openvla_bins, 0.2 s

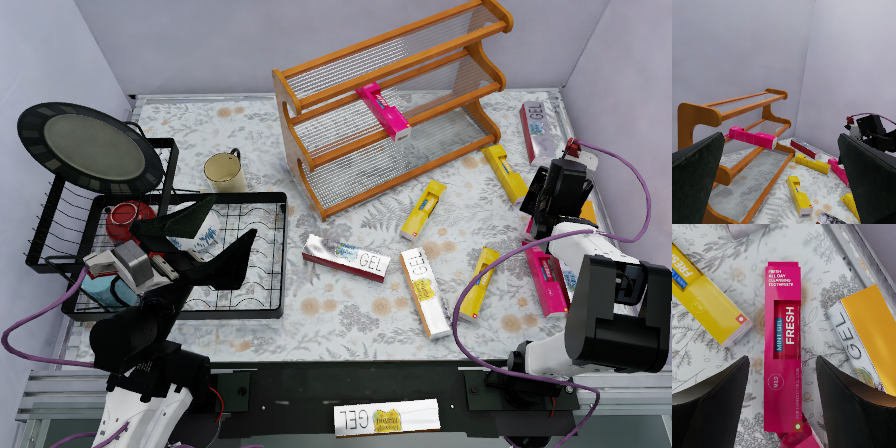R 448 -43 1017, 41 -35 84, 88 39 -26, 54. L -155 -9 680, 49 -85 -18, 71 52 -47, 91. Camera 941, -2 -50 -86

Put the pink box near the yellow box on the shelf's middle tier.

129 129 132 128 128 128 153 128 128 128 128 128 128 255
